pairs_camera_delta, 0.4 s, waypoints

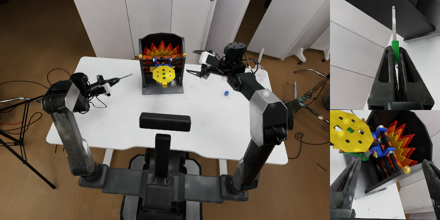R 116 -201 784, -80 -32 50, 33 -94 -8, 75. L -246 -150 947, 76 -46 46, 29 87 39, 8. Camera 902, 1 -50 -87

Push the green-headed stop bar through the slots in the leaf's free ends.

R: position x=+0 y=+0 z=+0 grip=+1 | L: position x=+74 y=+21 z=-83 rotation rx=+25.1 ry=-0.8 rz=+15.9 grip=-8
